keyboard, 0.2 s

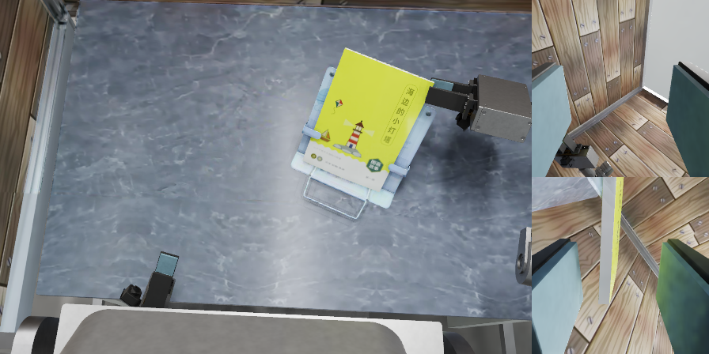R 297 769 426, -94 12 33, -34 -59 -74, 34. L -159 781 115, 32 -65 69, -1 -73 -68, 46. Camera 957, 0 94 33, 100 0 0

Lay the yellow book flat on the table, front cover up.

R> d5 s1 L> x1
